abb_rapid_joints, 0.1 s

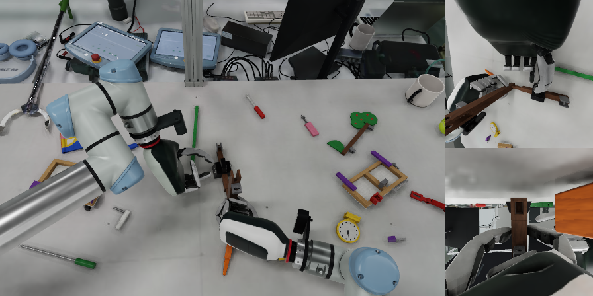R joints 20 -76 107 -176 -86 -221, 483 -87 48, 95 13 -27, -14 99 0, 22, tips 25 110 202, 29 145 204, 11 102 144, -14 105 142, -31 108 141. L joints -43 -142 -69 -91 213 -198, 582 -30 60, 18 -90 -39, -62 20 -76, 29, tips -29 99 211, -32 142 212, -15 98 148, 10 103 143, 26 109 141. Camera 189 -13 804, 52 -6 -85, -5 -100 4
T_ROB_R: MoveAbsJ [19.7,-75.6,106.7,-176.3,-86.3,-221.1], vmax, fine, tool0;
T_ROB_R: g_MoveTo 22.1;
T_ROB_R: Set_thumb [24.9,110.1,202.4];
T_ROB_R: Set_index [29.2,144.7,204.2];
T_ROB_R: Set_middle [11.0,102.3,144.2];
T_ROB_R: Set_ring [-14.0,104.6,142.1];
T_ROB_R: Set_little [-31.4,107.9,141.2];
T_ROB_L: MoveAbsJ [-43.3,-142.2,-69.4,-91.0,212.9,-198.4], vmax, fine, tool0;
T_ROB_L: g_MoveTo 29.2;
T_ROB_L: Set_thumb [-29.1,99.0,210.6];
T_ROB_L: Set_index [-31.8,141.8,212.2];
T_ROB_L: Set_middle [-14.5,97.9,147.9];
T_ROB_L: Set_ring [9.8,103.3,143.3];
T_ROB_L: Set_little [26.4,108.6,140.5];

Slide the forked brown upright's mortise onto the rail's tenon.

T_ROB_R: MoveAbsJ [20.1,-75.2,106.2,-176.1,-86.8,-220.8], vmax, fine, tool0;
T_ROB_R: g_MoveTo 0.0;
T_ROB_R: Set_thumb [25.3,109.3,203.0];
T_ROB_R: Set_index [29.2,144.8,204.3];
T_ROB_L: g_MoveTo 36.1;
T_ROB_L: Set_thumb [-28.9,99.7,210.2];
T_ROB_L: Set_index [-31.7,141.1,211.9];
T_ROB_L: Set_ring [9.7,103.3,143.1];
